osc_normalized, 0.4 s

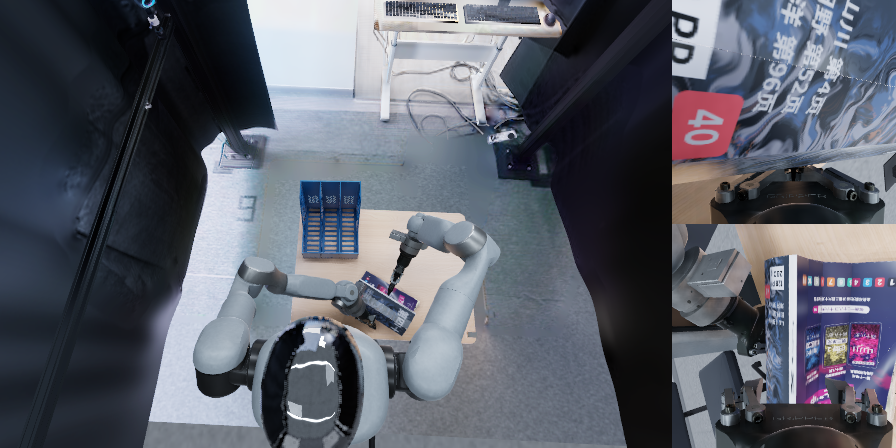R 269 -236 140, -70 28 -65, 57 -33 -75, 64. L 126 -190 8, -34 -48 -81, -26 -78 57, 0. Camera 44 -26 1456, 35 2 -94, 5 -100 0

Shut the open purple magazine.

[-0.105, 0.042, -0.096, 0.000, -0.004, -0.001, -0.25, 0.000, 0.000, 0.000, 0.000, 0.000, 0.000, 1.00]
